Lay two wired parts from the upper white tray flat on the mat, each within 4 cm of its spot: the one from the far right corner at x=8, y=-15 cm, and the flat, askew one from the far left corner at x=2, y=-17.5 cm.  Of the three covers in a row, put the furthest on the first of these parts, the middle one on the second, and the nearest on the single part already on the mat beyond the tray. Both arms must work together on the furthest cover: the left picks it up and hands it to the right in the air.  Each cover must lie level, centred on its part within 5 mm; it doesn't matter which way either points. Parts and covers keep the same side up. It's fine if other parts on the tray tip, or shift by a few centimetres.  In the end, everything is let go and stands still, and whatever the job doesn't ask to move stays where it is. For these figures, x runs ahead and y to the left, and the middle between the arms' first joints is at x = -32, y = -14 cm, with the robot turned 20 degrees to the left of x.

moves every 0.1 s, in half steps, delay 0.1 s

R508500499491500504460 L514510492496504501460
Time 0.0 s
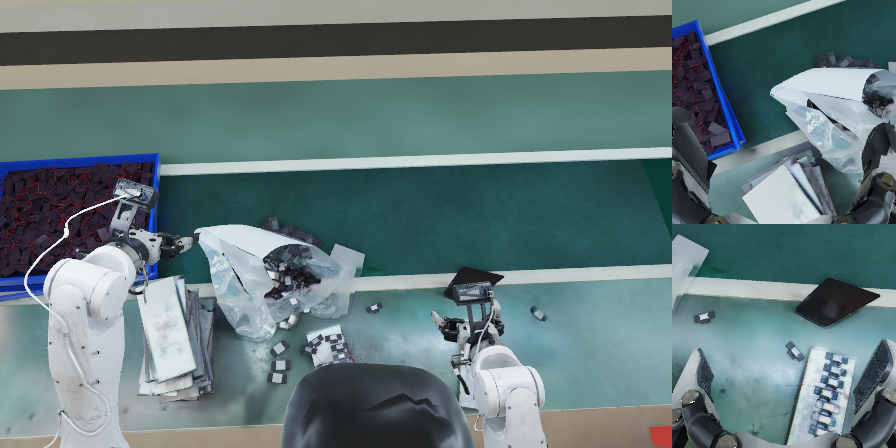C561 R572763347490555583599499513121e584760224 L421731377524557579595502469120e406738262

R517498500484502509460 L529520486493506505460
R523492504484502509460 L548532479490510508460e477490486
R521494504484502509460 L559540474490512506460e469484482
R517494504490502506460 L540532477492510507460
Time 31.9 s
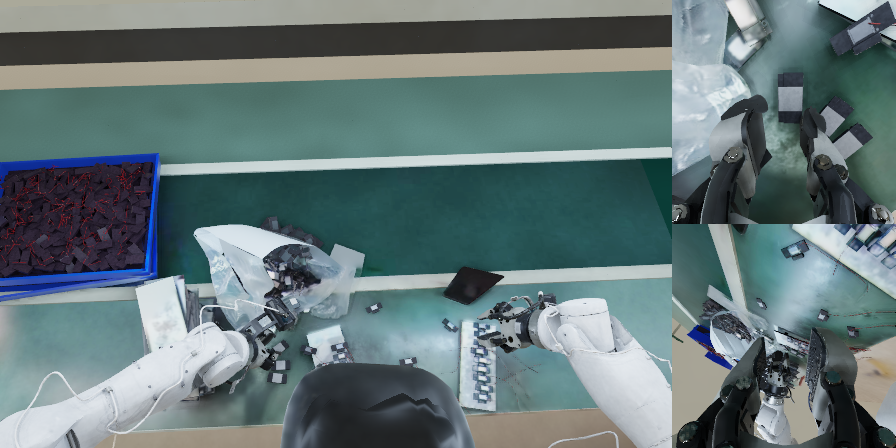C561 R586775337456585530519542411034e635708245 L468806335538587530562500421024e391716268

L505516496
L504518494
L504512494
L503508497
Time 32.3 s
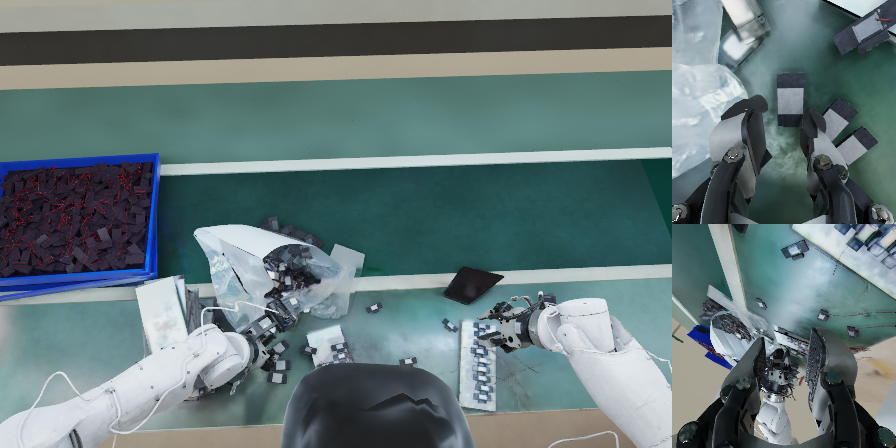C561 R586775337456585530519542411034e635708245 L468808335539587530562500421024e391716268

L503508497
L503506497
L503506497
L503506497
L503506497
L503506497
L503506497
L503506497
L503506497
L503506497
L503506497
L503506497
L503506497500502500476
L503506497500502500476
L497508499500500500487
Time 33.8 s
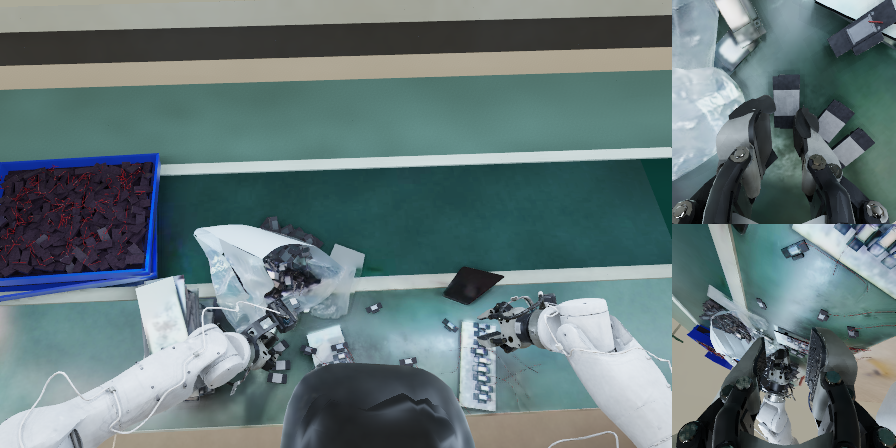C561 R586775337456585530519542411034e635708245 L468808335539587530561500421000e392716268

L501506493
L501506493
L501506493
L501488493
L501472493
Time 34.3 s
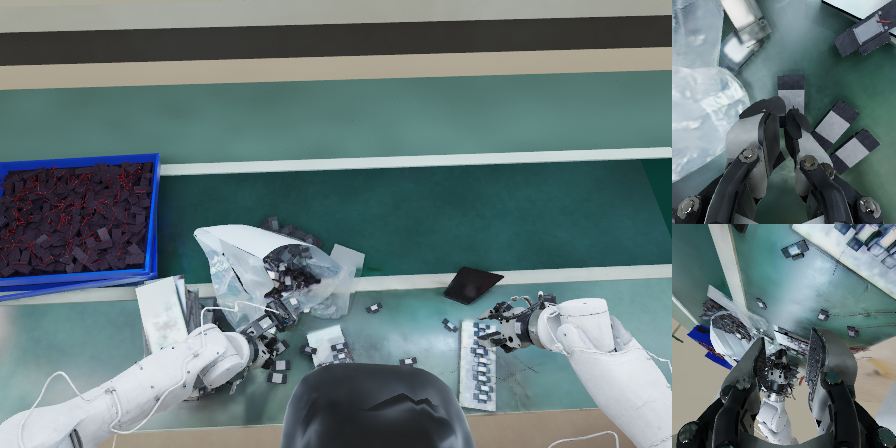C561 R586775337456585530519542411034e635708245 L468807335539587529561499421000e391716268

L507454497
L513444501
L512464502
L505486502
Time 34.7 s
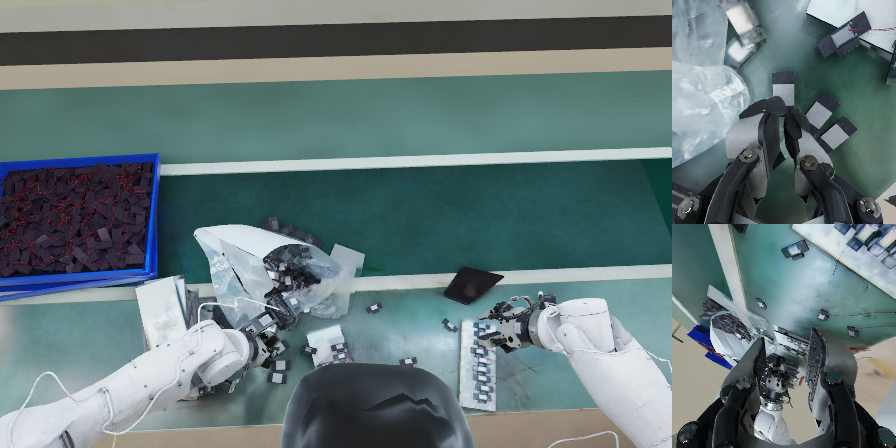C561 R586775337456585530519542411034e635708245 L470799335539587529561499421000e390714268

hold
hold
L505514502498500501524
L509528507498500501524
L509532505500500500517
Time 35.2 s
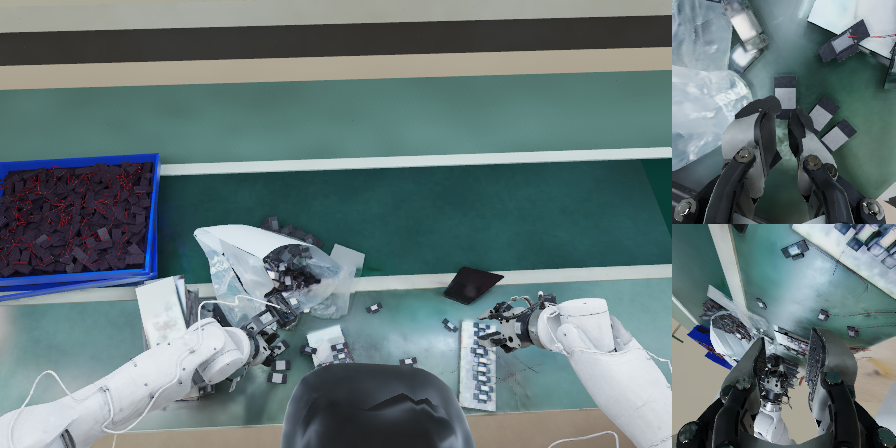C561 R586775337456585530519542411034e635708245 L470801336539587529561499421020e391714268

L506528498
L503524497
L503520497
L502518495
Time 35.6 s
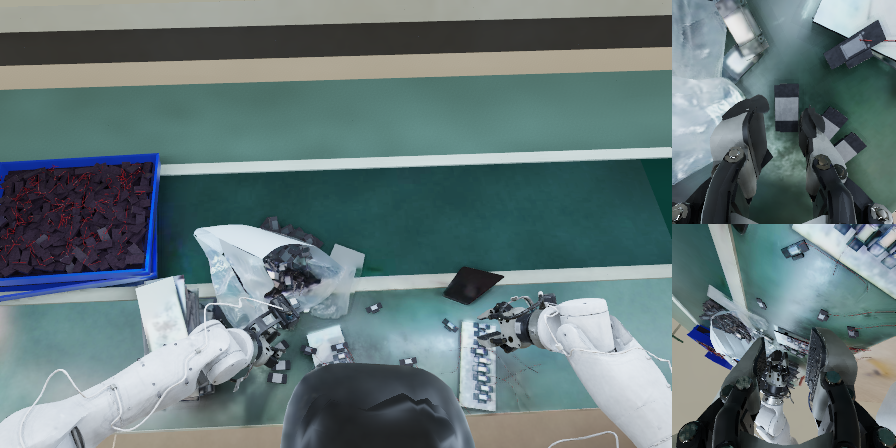C561 R586775337456585530519542411034e635708245 L471805336539587530562499421022e392716269

L502518495
L502518495
L497512493
L496508489
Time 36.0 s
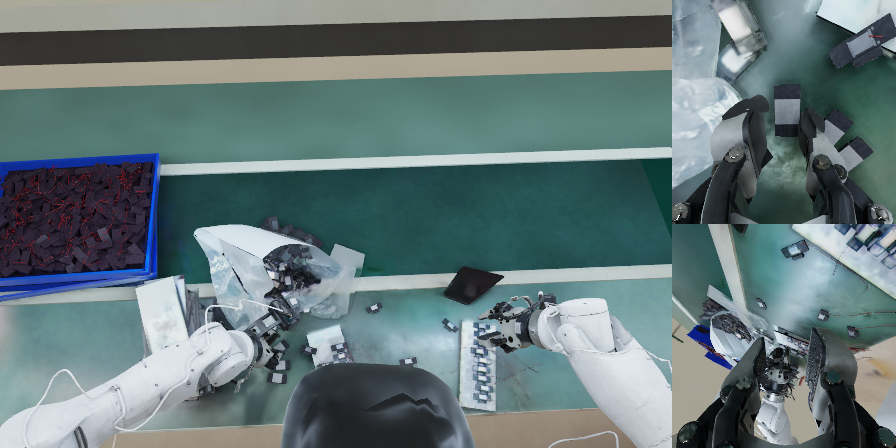C561 R586775337456585530519542411034e635708245 L470808336539587530561499421022e393717269

L496508489
L496508491
L497506493
L497506493
L497506493
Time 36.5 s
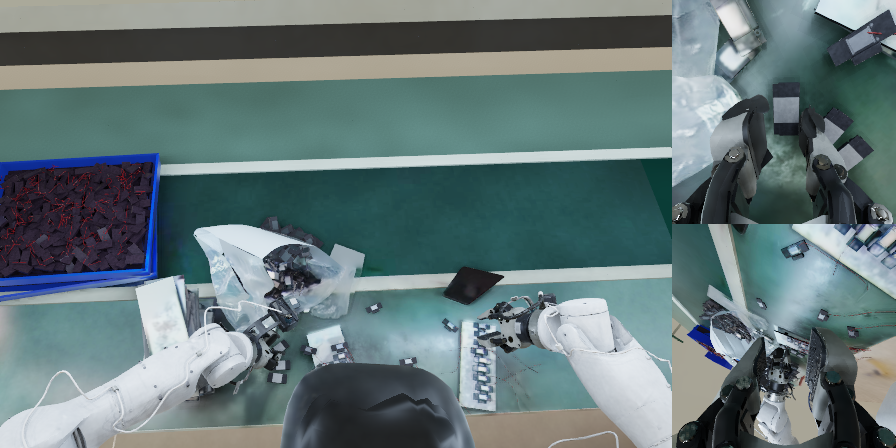C561 R586775337456585530519542411034e635708245 L470808335539587530561499421022e392717269

hold
hold
hold
L502500499500502500477
L500500500500502500477
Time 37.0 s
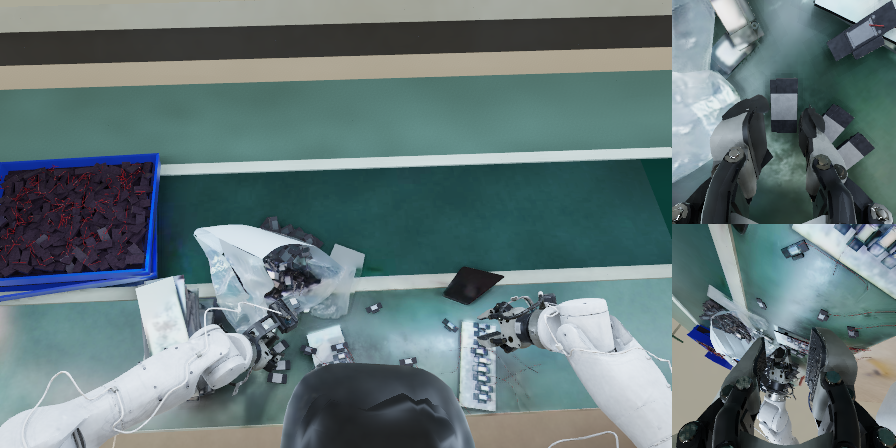C561 R586775337456585530519542411034e635708245 L470808335539587529561499421019e392717268

L500500500500500500481
L501500502500498500481
L499500503500498500481
L500484500
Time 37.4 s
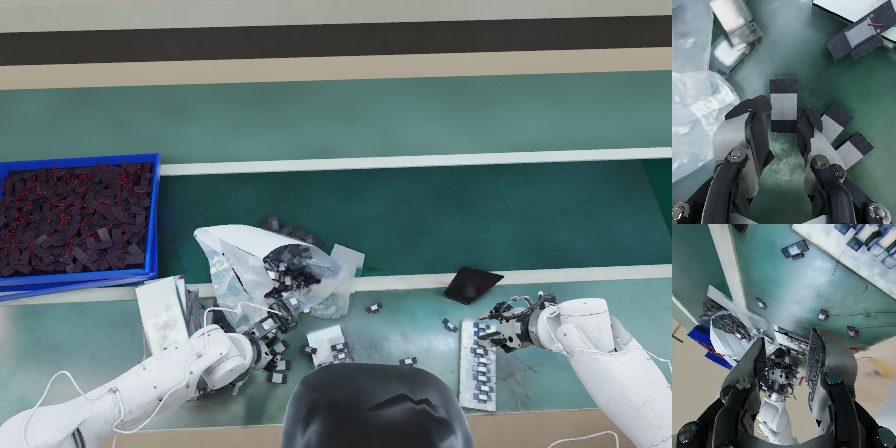C561 R586775337456585530519542411034e635708245 L470808335539587529561499421019e392717268

L500466500
L507448506
L512440508
L512460508
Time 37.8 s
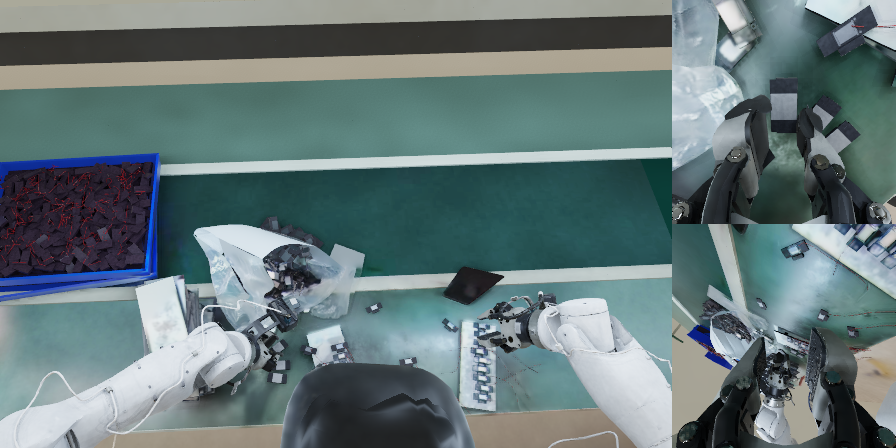C561 R586775337456585530519542411034e635708245 L470801333539588528561499421019e391715268

L506482509
L501496504
L501496504
L501496504
L501496504
L501496504
L501496504
L501496504
hold
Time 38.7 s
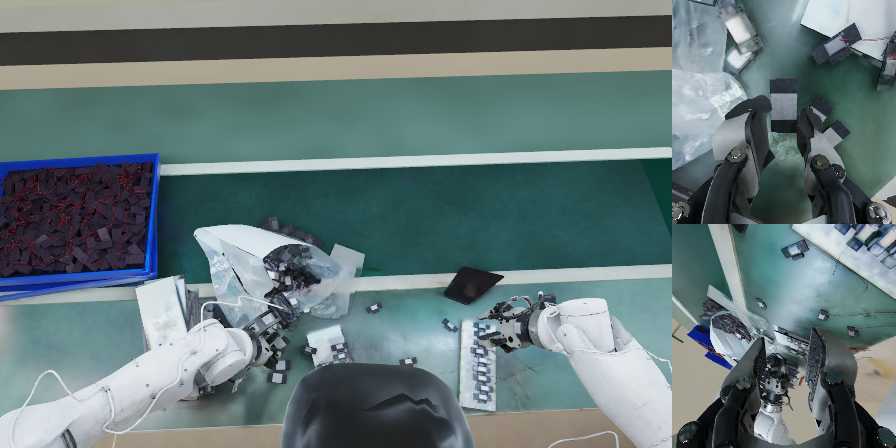C561 R586775337456585530519542411034e635708245 L471799334539587529561499421019e390714269

hold
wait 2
R489508494499502503500 L529492497503514501490
R476516488495506504500 L558482494505526502490
R480514487495504504500 L552484494504522500490
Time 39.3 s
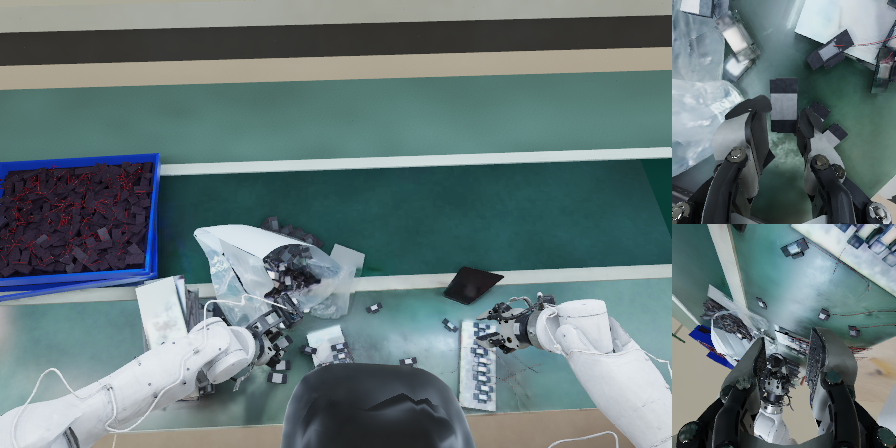C561 R584777336456585530517540410034e635709245 L477797334541587527554501416019e392714271

R468516485495506504500 L552490494503522501490
R458524480492512507500 L562496493503526503490
R456524477490508508500 L564494494504524500490
R450526477490510506500e497502510 L558498494504524500490
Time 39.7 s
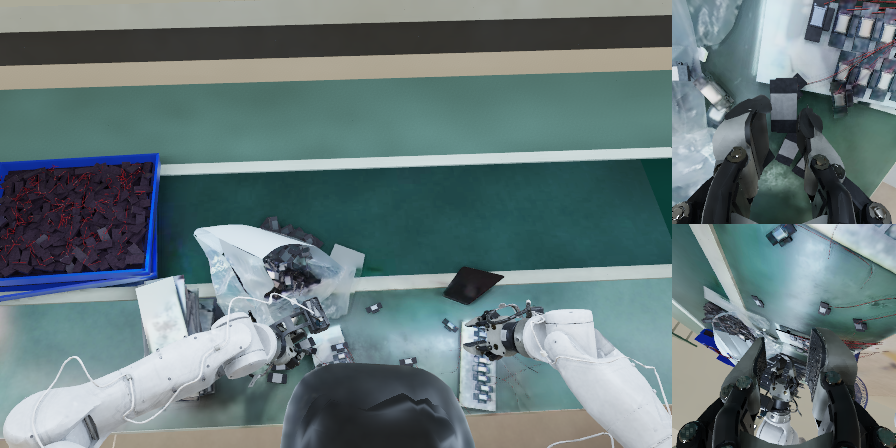C561 R577780332454584528509536407034e635710245 L489794333545586523540504408019e398716276

R438526480488514509500e494504513 L560500493505526502490
R434524475488512509500 L562498493505526502490
R435520479488514509500 L564498494505528502490
R431520478488514509500 L569498494505528502490e547518526
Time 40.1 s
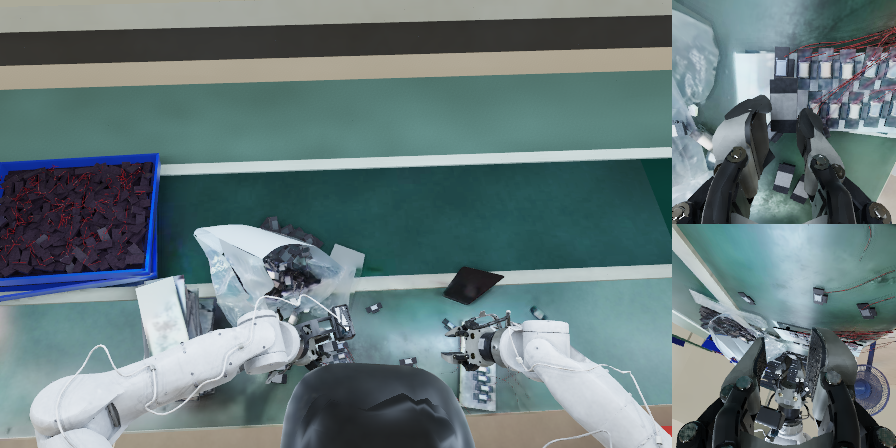C561 R565785328452584527496529404034e633712247 L502794332548586517521508403019e406718282

R438518480490510508500 L562498493505524502490e545518521
R445516481490508508500 L562498494504524500490
R451516485490510508500 L565498495505528502490
R455514486491508506500 L561498495504526500490
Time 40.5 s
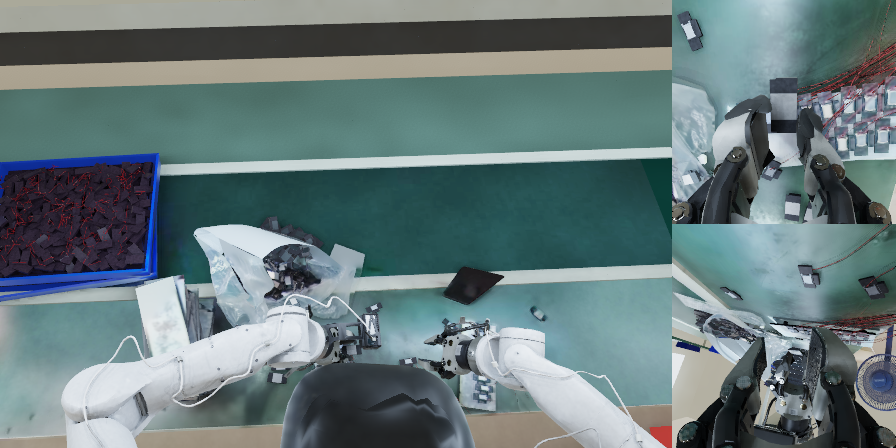C561 R554788324450583526487522403034e631716249 L516793331549586511502512401019e415720287

R467510487495506504500 L552498494504522500490
R475506493497504503500 L542502496503518503490
R480506493497504503500 L537500496503514501490
R483504494 L530500499503512501490
